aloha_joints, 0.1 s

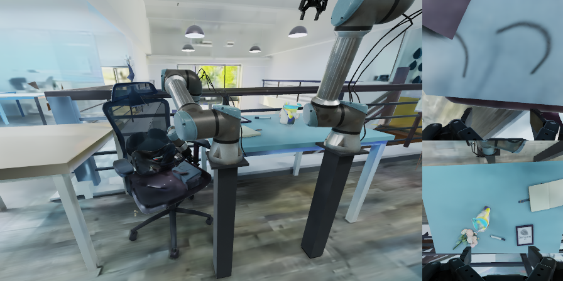R joints 74 -104 54 -57 -87 -15, 350 -262 664, 29 -3 -96, 2 100 -3, 87. L joints 101 -23 87 19 119 248, 472 408 -255, 18 -46 -87, 85 51 -9, 88. Camera -661 506 350, 92 -18 -34, -19 -98 0
[1.767, -0.393, 1.524, 0.337, 2.078, 4.321, 1.00, 1.284, -1.817, 0.949, -0.991, -1.520, -0.270, 0.99]

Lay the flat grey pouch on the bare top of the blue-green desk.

[1.777, -0.349, 1.496, 0.331, 2.070, 4.332, 1.00, 1.284, -1.817, 0.949, -0.991, -1.520, -0.270, 1.00]
